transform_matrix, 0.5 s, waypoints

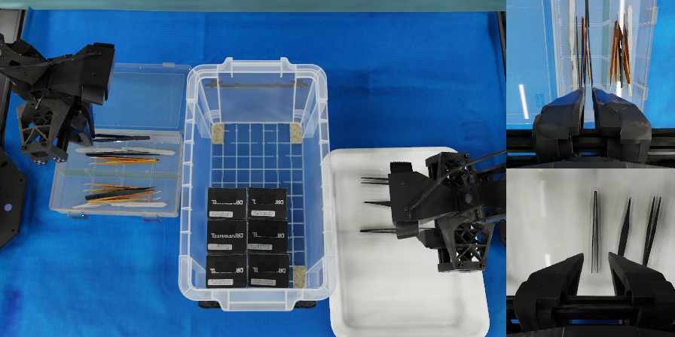R -25 -233 72, -1 23 -97, 100 2 0, 27. L 93 250 92, -18 -30 -94, -98 1 19, 8. Camera -163 -2 766, 30 2 -95, 2 -100 -1
right matrix: -0.022 1.000 -0.009 -0.025 0.973 0.023 0.230 -0.233 0.230 -0.004 -0.973 0.072; gripper: 0.027
left matrix: 0.046 -0.982 -0.181 0.093 -0.955 0.010 -0.296 0.250 0.293 0.187 -0.938 0.092; gripper: 0.008

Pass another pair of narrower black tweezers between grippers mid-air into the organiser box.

right matrix: -0.023 1.000 -0.002 -0.023 0.979 0.023 0.203 -0.243 0.203 0.003 -0.979 0.015
left matrix: 0.046 -0.982 -0.181 0.087 -0.955 0.010 -0.297 0.252 0.293 0.186 -0.938 0.057; gripper: 0.000
